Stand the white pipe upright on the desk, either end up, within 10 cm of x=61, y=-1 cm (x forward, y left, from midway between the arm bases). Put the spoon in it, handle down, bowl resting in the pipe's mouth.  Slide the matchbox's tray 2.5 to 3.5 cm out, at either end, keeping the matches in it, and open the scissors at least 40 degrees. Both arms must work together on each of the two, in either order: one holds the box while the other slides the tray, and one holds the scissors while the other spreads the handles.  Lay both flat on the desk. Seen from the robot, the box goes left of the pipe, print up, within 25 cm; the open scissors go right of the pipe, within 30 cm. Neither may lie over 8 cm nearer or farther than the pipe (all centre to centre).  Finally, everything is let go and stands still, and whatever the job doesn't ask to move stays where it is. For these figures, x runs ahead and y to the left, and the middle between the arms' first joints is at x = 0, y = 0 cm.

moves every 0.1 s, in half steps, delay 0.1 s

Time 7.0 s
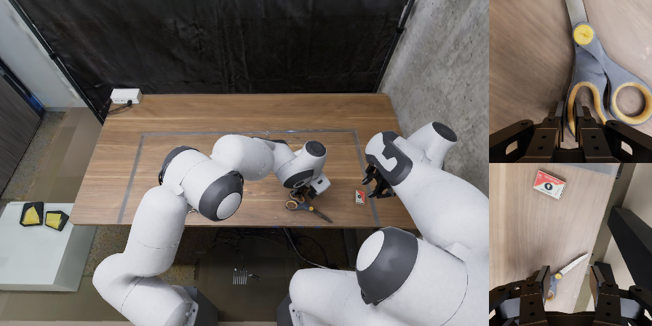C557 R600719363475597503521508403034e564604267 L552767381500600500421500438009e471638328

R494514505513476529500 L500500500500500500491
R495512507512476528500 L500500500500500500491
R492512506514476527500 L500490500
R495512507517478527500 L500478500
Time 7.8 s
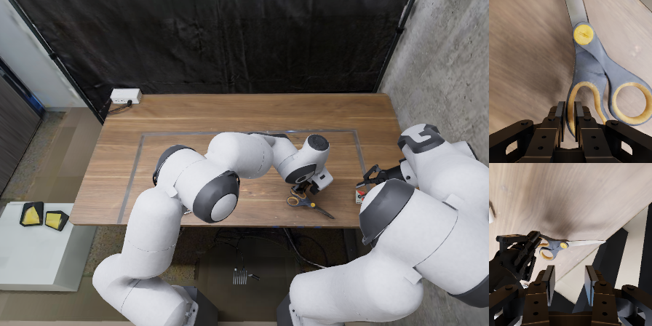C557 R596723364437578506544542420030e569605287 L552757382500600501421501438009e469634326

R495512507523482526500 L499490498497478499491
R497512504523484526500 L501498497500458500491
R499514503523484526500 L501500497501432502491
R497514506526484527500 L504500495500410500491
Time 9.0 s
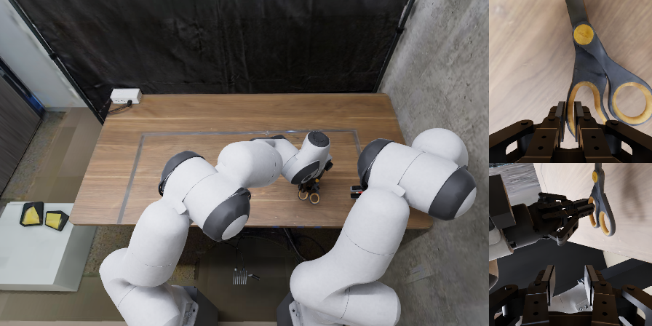C557 R591729365404525508522594473030e583626324 L552755381499600500568501427009e475630316

R498514505531496524500 L499486494499468498491
R498514505531498524500 L494474489500484500491
R488512506522500520500 L492450477500484500491
R478510505515500515500 L490438472500478500491
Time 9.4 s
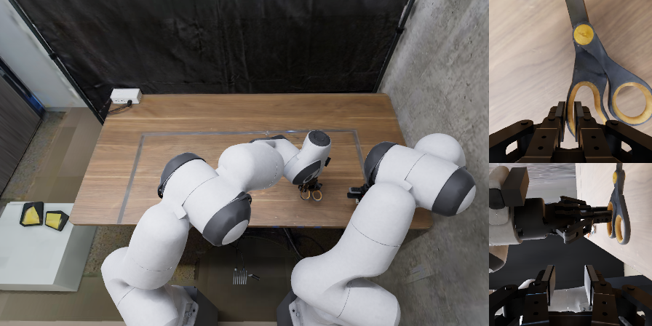C557 R589731366401508509507599492030e590634329 L552753380499600500582500443009e475629314

R478504505511500508500 L489448474500480500491
R474502507506500503500 L489458479500484500491
R473504505 L493468483500486500491
R470504502 L494466485500488500491
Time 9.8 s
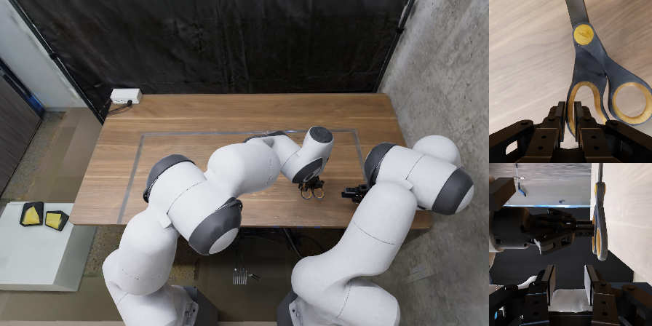C557 R585732366400499508499600499030e592637330 L550742376499600500589501455009e471622308

R475504504 L494470485500490500491
R483504502 L496480488500492500491
R488504504 L497488490500494500491
R488504502 L496488493500494500491
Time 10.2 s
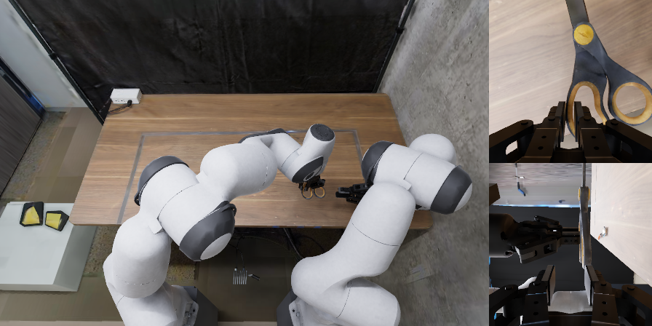C557 R579732367400499508499600499030e589635330 L549735373499600500592501462009e468619305

R488502504 L496486493500494500491
R488504502 L496486493500494500491
R488504502 L498486492
R488504504 L498488492500496500491
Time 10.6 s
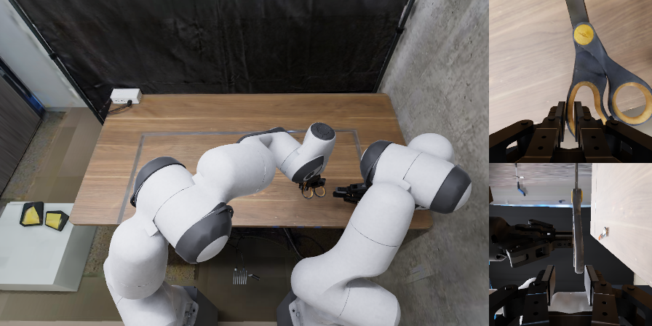C557 R577732367400499508499600500030e588634330 L549733372499600500594501465009e467618304

R493502504 L498494496
hold
hold
R501504502
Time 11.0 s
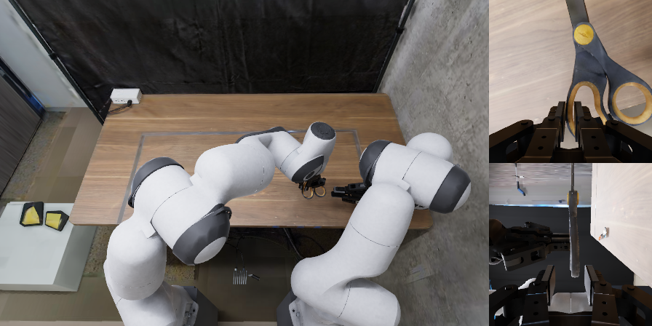C557 R576732367400499508499600500030e588634330 L548731371499600500594501467009e466617303

R501504502
hold
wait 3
R491502500
R483502502
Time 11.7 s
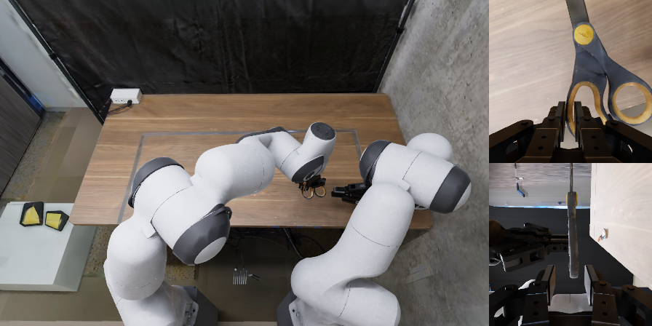C557 R576732367400500509500600500030e588634330 L548732371499600500594501467009e466617303

R468502503
R459502503
R465500502
R479500502
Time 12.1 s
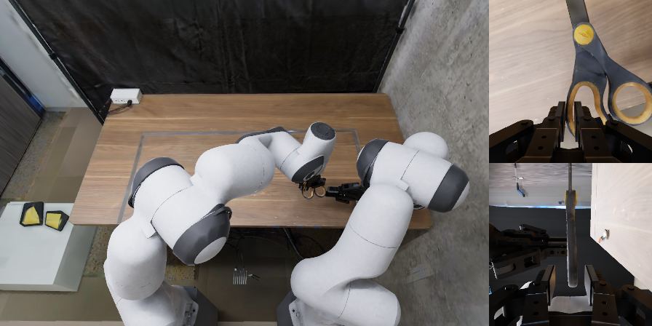C557 R569733368400499509499600500030e586632330 L549732371499600500594501467009e466617303

R494498501500502500470
R498498501500502500470
R500500500499500498473
R502500499499500498482
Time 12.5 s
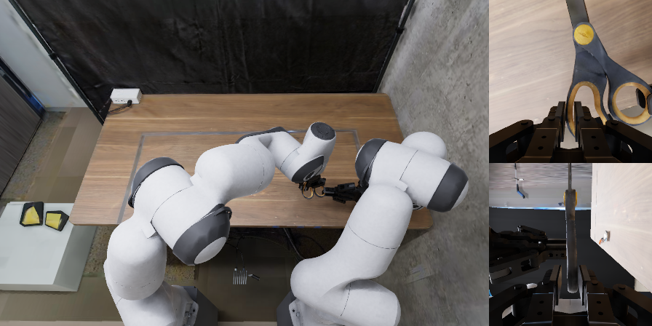C557 R567733368400500510500600500014e585632329 L549731371499600500594501467009e466617303

R500496500500498500490
R499496498500500500490
R503496501500494500490 L496500502500506500491
R506496503498488501490 L493500504500510500491
R515494510499476503490 L489500508500520500491
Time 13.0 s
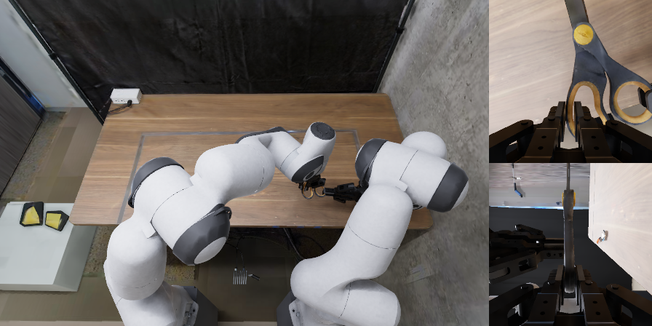C557 R568733368400501508501600500010e585632330 L548732371499600500593501464009e466617303

R519496515499468503490 L483500511500530500491
R522496516499466503490 L484500513500532500491
R519496515501470502490 L488498511499528498491
R515496510501478502490 L493498508499520498491
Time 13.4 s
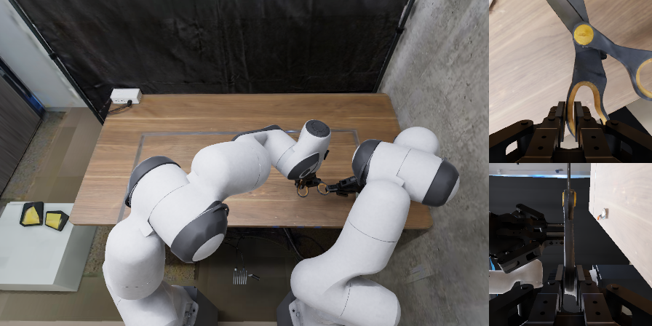C557 R571733371401500487500600500010e586638335 L545732374499600500584501446009e464616304

R511496508500480500490 L494498505499518498491
R511496508498482501490 L494500505500518500491
R512496510499480503490 L495498507500516500491
R509498509499484503490 L497500506500514500491
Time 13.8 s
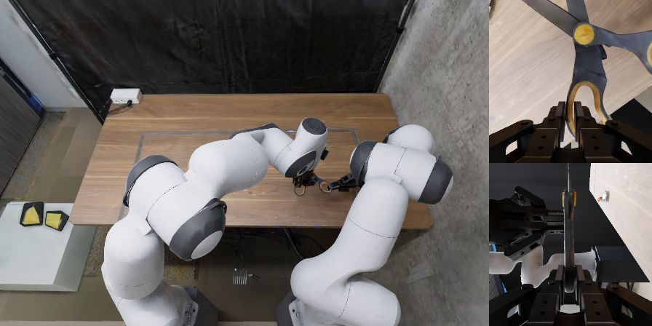C557 R573733373403501475501600500010e587643337 L543732375499600500577501436009e464616304

R508496507501486502490 L497500506500514500491
R508496507500488500490 L497498506500514500491
R507496505500492500490 L500498504499506498491
R504496503
